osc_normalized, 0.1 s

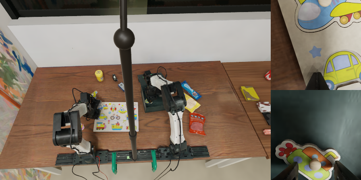R 380 -135 23, 0 1 -100, -99 -15 0, 39. L 273 241 20, 26 -17 -95, -32 -95 8, 0. Camera -199 1 997, 56 -3 -82, -5 -100 0

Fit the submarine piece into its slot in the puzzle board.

[0.000, 0.000, 0.000, 0.000, 0.000, 0.000, 0.11, 0.000, 0.000, 0.000, 0.000, 0.000, 0.000, 1.00]
